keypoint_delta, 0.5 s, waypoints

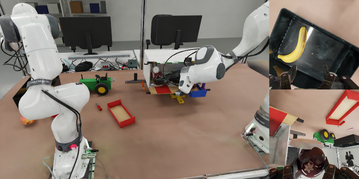R 146 437 816, -63 45 63, -70 2 -71, 55. L -729 534 1053, -1 100 1, 62 1 -78, 59. Camera 723, 0 53 85, 100 -1 0

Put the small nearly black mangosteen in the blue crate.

R507502495472504470529502527 L500500500503500496497500503
